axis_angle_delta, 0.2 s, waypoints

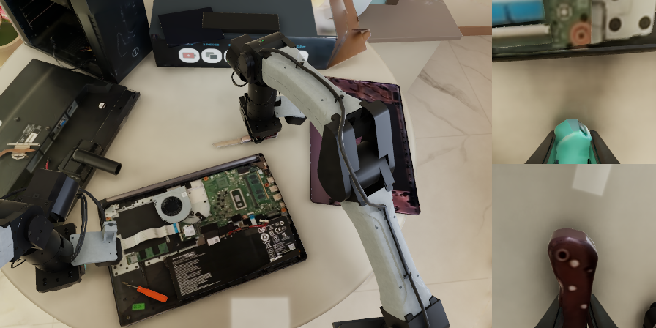R 444 -111 14, -5 -1 -100, -98 -18 5, 16. L 178 262 16, -1 0 -100, -98 -20 1, 22. Camera -1 0 713, 47 -10 -88, -10 -99 5

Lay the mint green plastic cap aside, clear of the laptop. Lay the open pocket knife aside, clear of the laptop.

right position: 0.7 0.3 0.2; rotation: 0.29 -0.92 0.27 1.8; gripper: 0.0
left position: 0.0 0.0 -0.1; rotation: 0.45 -0.51 -0.74 0.7; gripper: 0.0
